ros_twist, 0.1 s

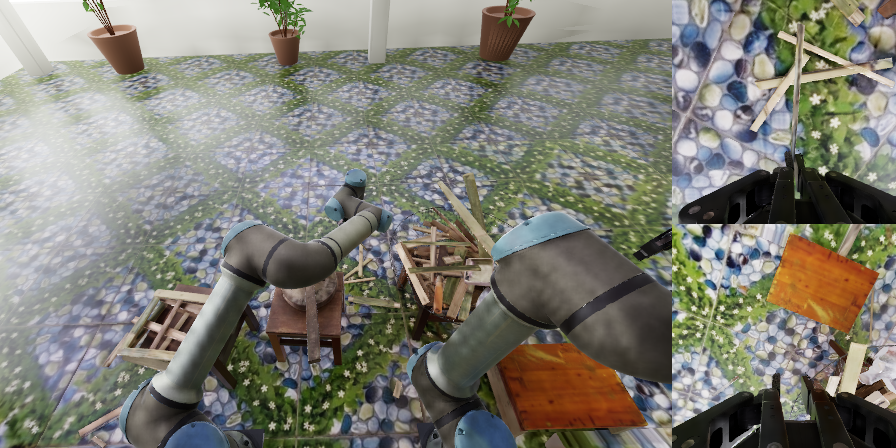R 359 -764 531, 16 7 -99, -35 94 1, 24. L 805 -68 168, 11 6 -99, -48 88 0, 5. Camera -84 -8 1150, 69 0 -73, -3 -100 -3

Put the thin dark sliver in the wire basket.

right_twist: {linear: {x: 0.000, y: 0.000, z: 0.000}, angular: {x: 0.00, y: 0.00, z: 0.00}}
right_gripper: {position: 0.025}
left_twist: {linear: {x: -0.132, y: -0.128, z: 0.220}, angular: {x: -0.04, y: 0.10, z: -1.02}}
left_gripper: {position: 0.000}
